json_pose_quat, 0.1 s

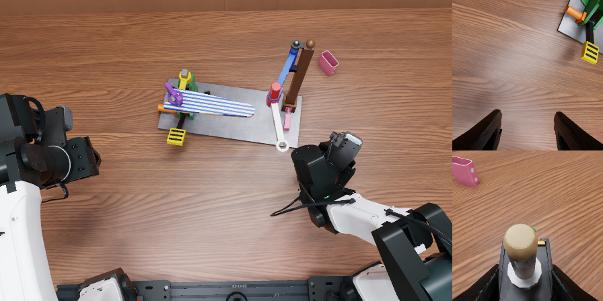R 321 -242 55, 72 -48 -49, -56 -83 0, 40. L 246 289 228, 33 -13 -93, 21 -96 21, 43. Camera 27 32 912, 33 -1 -95, -2 -100 0
{"right": {"position": [0.321, -0.242, 0.055], "rotation": [0.146, 0.826, -0.252, 0.483], "gripper": 0.040}, "left": {"position": [0.246, 0.289, 0.228], "rotation": [0.088, 0.976, 0.120, 0.160], "gripper": 0.043}}

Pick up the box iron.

{"right": {"position": [0.322, -0.252, 0.098], "rotation": [0.124, 0.772, -0.314, 0.539], "gripper": 0.000}, "left": {"position": [0.253, 0.263, 0.239], "rotation": [0.171, 0.963, 0.167, 0.125]}}
